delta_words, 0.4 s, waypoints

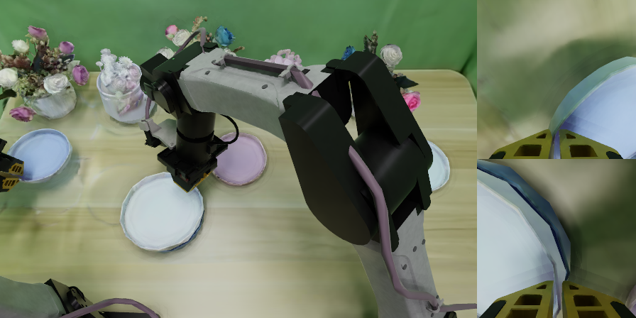R -90 554 253, -16 96 -23, 62 28 73, 4. L -400 530 258, 12 96 24, 38 -27 89, 2. Camera 589, -1 88 48, 100 1 0

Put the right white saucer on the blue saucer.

R down 1 open 13 L right 0 close 2
